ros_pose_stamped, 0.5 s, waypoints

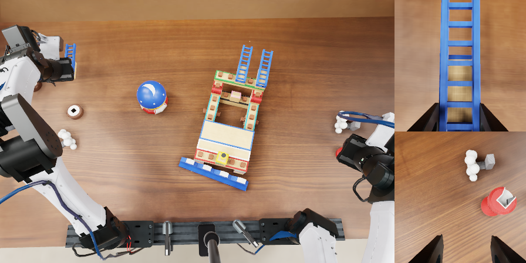R 202 -363 192, 50 -27 -83, -47 -88 0, 41. L 501 446 68, 47 4 -88, 7 -100 0, 31. Camera 61 29 780, 30 -1 -95, -2 -100 0
right_pose: {position: {x: 0.2024, y: -0.3629, z: 0.1921}, orientation: {x: 0.927, y: -0.229, z: 0.287, w: 0.072}}
right_gripper: {position: 0.0406}
left_pose: {position: {x: 0.5010, y: 0.4456, z: 0.0682}, orientation: {x: -0.969, y: -0.035, z: -0.244, w: 0.010}}
left_gripper: {position: 0.0306}

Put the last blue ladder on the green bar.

right_pose: {position: {x: 0.2024, y: -0.3628, z: 0.1921}, orientation: {x: 0.928, y: -0.229, z: 0.286, w: 0.072}}
right_gripper: {position: 0.0398}
left_pose: {position: {x: 0.5529, y: 0.2491, z: 0.1128}, orientation: {x: -0.969, y: 0.021, z: -0.245, w: -0.006}}
left_gripper: {position: 0.0000}
